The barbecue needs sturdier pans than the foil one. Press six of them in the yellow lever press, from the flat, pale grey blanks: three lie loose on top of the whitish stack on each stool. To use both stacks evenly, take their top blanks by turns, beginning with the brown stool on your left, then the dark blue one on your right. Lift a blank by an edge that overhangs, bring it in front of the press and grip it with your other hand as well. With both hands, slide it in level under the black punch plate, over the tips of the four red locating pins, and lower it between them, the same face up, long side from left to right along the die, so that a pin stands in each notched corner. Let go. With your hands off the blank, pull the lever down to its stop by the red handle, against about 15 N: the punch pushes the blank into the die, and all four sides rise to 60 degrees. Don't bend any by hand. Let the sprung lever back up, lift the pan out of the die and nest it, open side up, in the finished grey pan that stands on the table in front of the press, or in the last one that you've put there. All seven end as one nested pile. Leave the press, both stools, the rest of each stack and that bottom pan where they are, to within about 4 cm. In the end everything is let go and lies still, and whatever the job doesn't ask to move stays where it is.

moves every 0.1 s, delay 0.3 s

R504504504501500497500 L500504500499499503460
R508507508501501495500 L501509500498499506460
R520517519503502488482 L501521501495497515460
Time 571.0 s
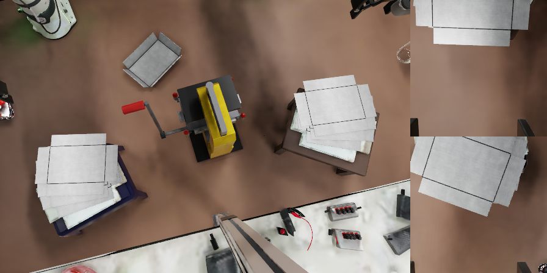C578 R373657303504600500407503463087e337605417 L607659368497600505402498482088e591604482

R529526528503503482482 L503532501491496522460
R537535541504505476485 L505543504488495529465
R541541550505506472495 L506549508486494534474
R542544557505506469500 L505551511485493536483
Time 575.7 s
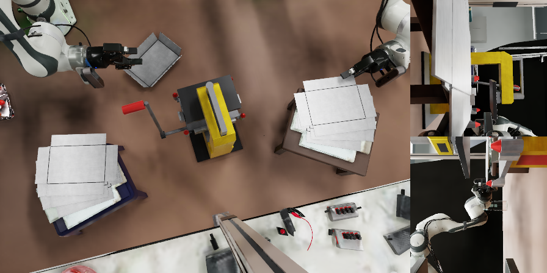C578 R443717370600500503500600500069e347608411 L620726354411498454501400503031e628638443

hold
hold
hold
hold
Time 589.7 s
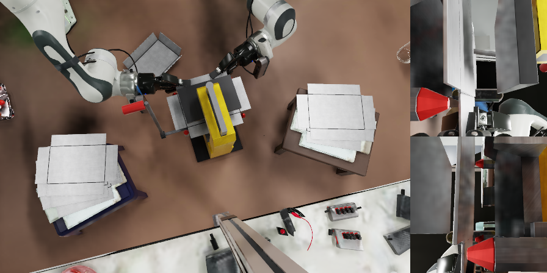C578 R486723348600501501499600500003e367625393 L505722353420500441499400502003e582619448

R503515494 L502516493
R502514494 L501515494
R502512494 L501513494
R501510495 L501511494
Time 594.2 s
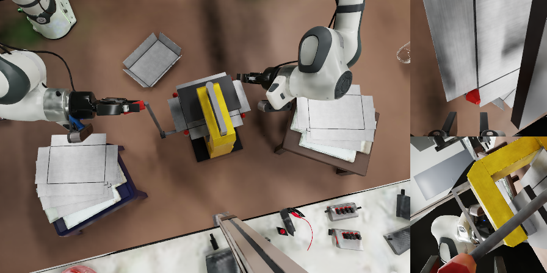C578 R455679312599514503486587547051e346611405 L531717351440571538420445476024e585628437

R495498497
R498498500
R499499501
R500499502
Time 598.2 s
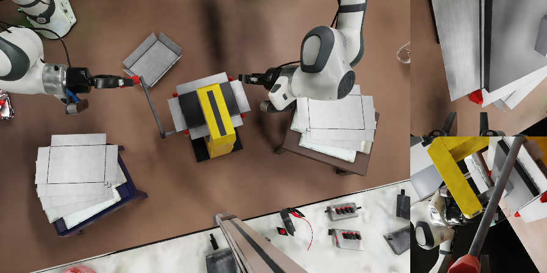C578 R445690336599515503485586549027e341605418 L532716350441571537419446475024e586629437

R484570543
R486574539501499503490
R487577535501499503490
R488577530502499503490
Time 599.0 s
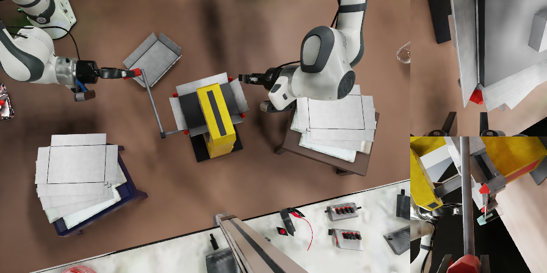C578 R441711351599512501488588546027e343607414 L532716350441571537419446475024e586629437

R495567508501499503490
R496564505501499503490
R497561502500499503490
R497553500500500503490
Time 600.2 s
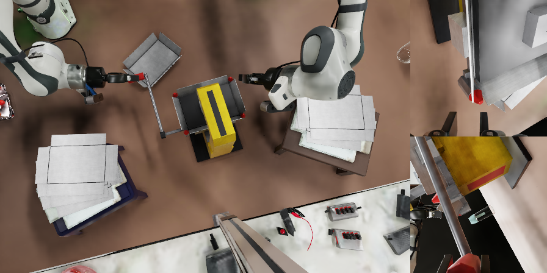C578 R439729356599510503490588546027e348614399 L532716350441571537419446475024e586628437

R497547499503500507490
R497540499503500507490
R497533499503500507490
R498514498503500507490
R498495497503500507490
R499471492502500507490
R501447488501500506490
R504429478500501504490
R506420470499501503490
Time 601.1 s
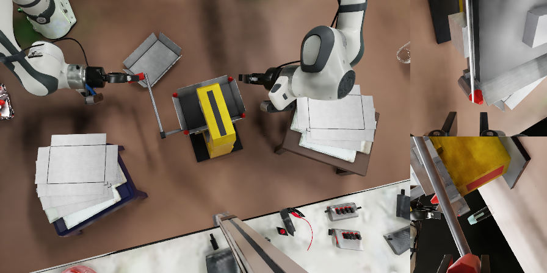C578 R439729356599511503489587547027e347613401 L532716350441572537419446475024e586628437

R509422461499502503490
R511427455500501503490
R513437449501501503490
R514444445
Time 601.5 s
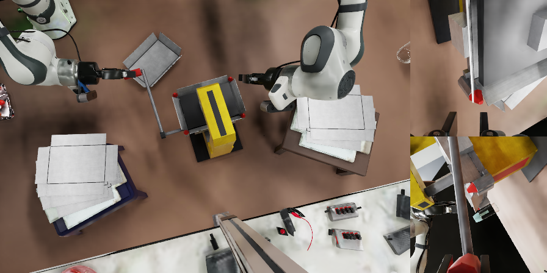C578 R441710351599513503487587547027e343607413 L532716350441572537419446475024e586628437

R516452439
R518456433
R518463432 L497503499
R519469432 L495506498
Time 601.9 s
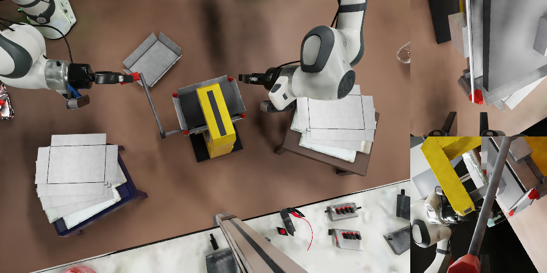C578 R445691337599515501486587548027e340605419 L532716350441572537419446475024e586628437

R515478443 L491514496
R512485454 L487521494
R508491469501498500519 L484527492
R504494479501498500519 L482530491
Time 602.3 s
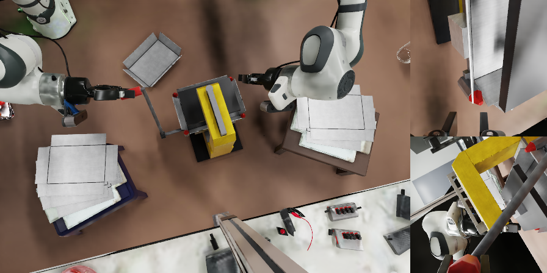C578 R450681320599516501486587548027e343607413 L532716350441572537419446475024e586629437

R502496486501499500519 L484526492
R502498491501498500512 L487521492
R503500494 L491513492
R504501495 L494507492
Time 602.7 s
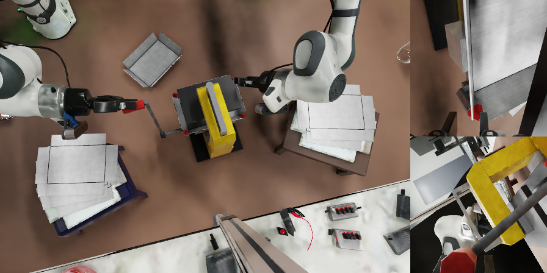C578 R452678313599515501486587547038e344609408 L529722350441572537419447475024e585630436

R504500495 L495504492
R503500496 L495504492
R502500498 L495504492
L495504492
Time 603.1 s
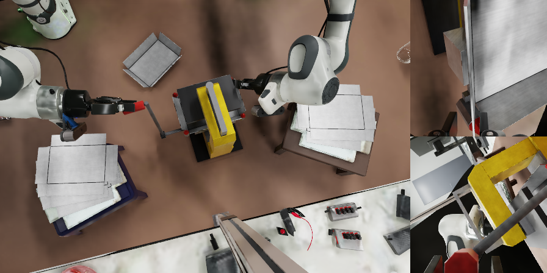C578 R452677312599516501485587547046e344609407 L527725350441572537419447475024e584632435

L496504493
L497503494
R500499502 L497502496
L496500498
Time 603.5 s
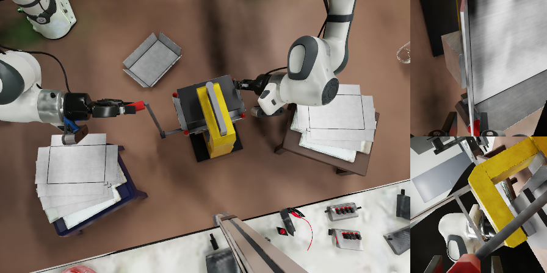C578 R452678310599515503485586548046e345610405 L527726349441572537419447475024e584632434

L496499499
L496498500
L496498500
L496498500
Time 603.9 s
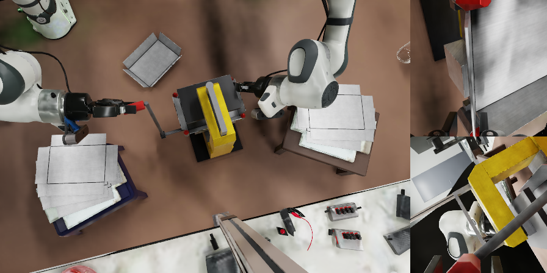C578 R453678310599515503485586548046e345610405 L527727347441572537419446475024e584634433

L496498500
R497497505 L495498500500500500476
R494495508 L495498500500500500476
R485491516499501500500 L496498501501500500479
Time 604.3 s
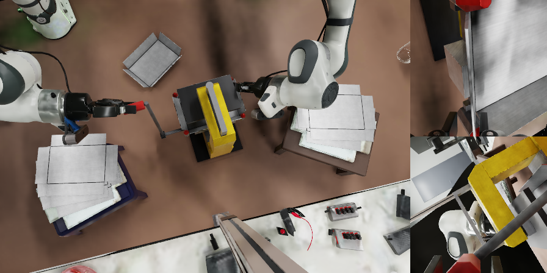C578 R453678310599515503485586548046e345610405 L527727347441572537419446475024e584634433

R476489525 L498500503501500500489
R461497529496503500485 L499501504
R450505531492505499485 L499500504
R438523527487507498488 L500495503
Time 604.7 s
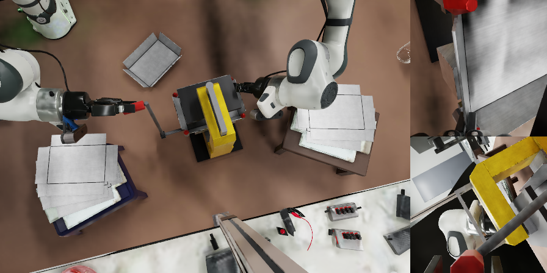C578 R452676311599515503485587548046e344609407 L526726347441572537419446476003e584634432

R431536523484509497500 L500490503
R427544518481511496500 L500480502505500502497
R427548515480512495500 L500469502508500503497
R428547513479512495500 L500466501509500504497
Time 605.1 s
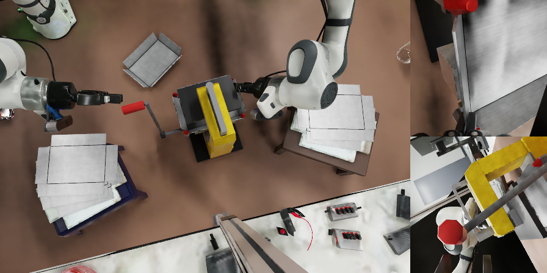C578 R439679317599516498486589542030e340606415 L526726347441572537419446476003e584635432

R429546511479512495500 L501465502510500504497
R431546509478513495500 L501472501507500504497
R432547506478513496500 L502479500505500504497
R436548499480512496500 L501484505504499503497
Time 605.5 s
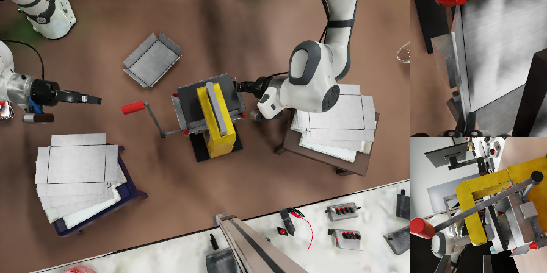C578 R417694321598512487492596528030e335605417 L526721347441569541420447473003e584636431

R440548492482511497500 L501485511504499503497
R449547479487508498500 L497482525506499504497
R456546471490505499500 L493478539509499505497
R465542465493502499500 L489474553510499505497
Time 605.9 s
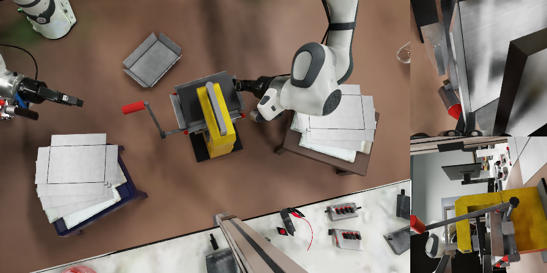C578 R399706324597506476497599512030e332606413 L525718347440567544420447471003e584638430

R472539462494500500500 L487471564510500505497
R480532468495499500500 L483470576510501505496
R486526475496499500500 L479470585509502505496
R492517484496499500500 L478474591507503504496
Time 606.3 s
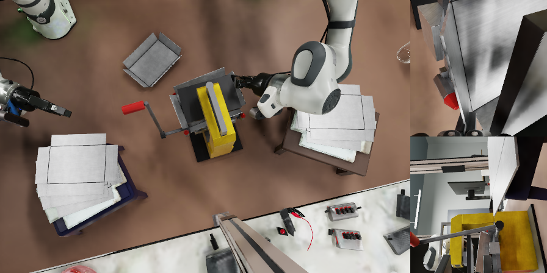C578 R384717318595501468500600504030e330612398 L524717350438563546422448466003e584637431

R495510491496499500500 L479479595505503503495
R497506495496500500500 L477483598502502502494
R497503496496500500500 L478487591498500501495
R497503497496500500500 L473497577495494499500
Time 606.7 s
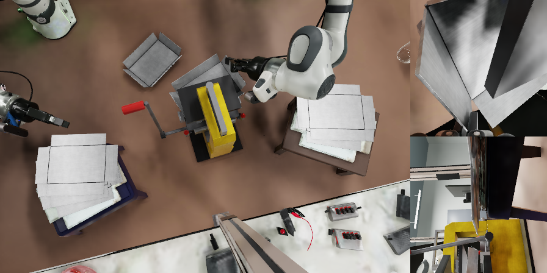C578 R379725311595501469500600503030e329619388 L518711367435556552424449461005e584627439

R497503497496500500500 L468506568493489498500
R497503498 L456518558491483497500
R499503499 L448527553490479495497
L445531549489477494497
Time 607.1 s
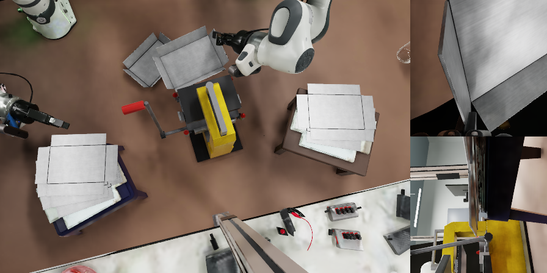C578 R379725310595500469500600503030e329620387 L508709387436553555424449460003e582617451

R502500500 L445533547490477492497
R502499500 L447532544490477492497
R502499500 L449531541491476492497
L452532536491477492497
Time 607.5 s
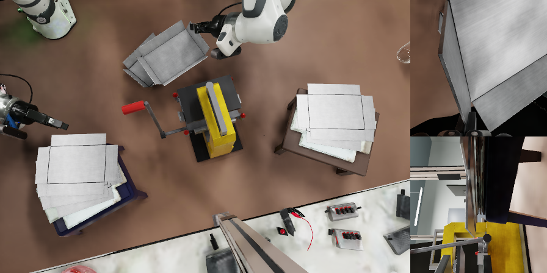C578 R378726309595500469500600500030e328621385 L484718401427558537432447449003e576610464

L455533532491479492497
L467540522491485493497
L476547512492490494497
L488550500494495494497
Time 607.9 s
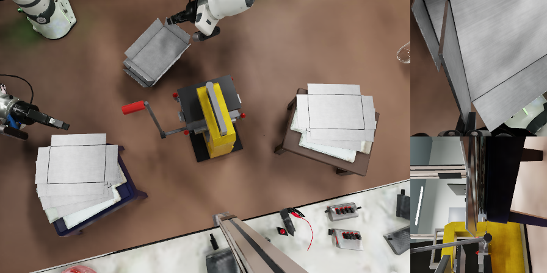C578 R379726309595499469501600499030e328621385 L463729414425564515443447437003e569610469

L495551490496498494497
L499547486497499494497
L501542486497500493497
L502531488497500494497
